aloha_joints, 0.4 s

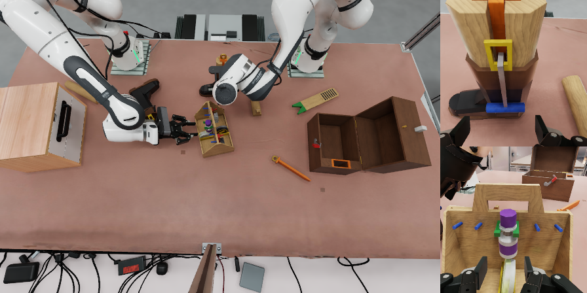R joints -12 40 40 -114 62 134 -137, 478 -90 129, -23 88 -42, 97 26 1, 52. L joints -45 31 -5 -102 -28 105 142, 251 36 128, -64 -2 -77, -4 100 1, 82. Camera 836 32 936, -32 -1 -95, -2 100 0
[-0.777, 0.545, -0.095, -1.784, -0.496, 1.833, 2.476, 0.93, -0.214, 0.698, 0.703, -1.997, 1.081, 2.337, -2.386, 0.58]

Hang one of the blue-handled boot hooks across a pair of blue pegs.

[-0.785, 0.537, -0.108, -1.852, -0.527, 1.896, 2.496, 0.93, -0.214, 0.698, 0.703, -1.997, 1.081, 2.337, -2.386, 0.59]
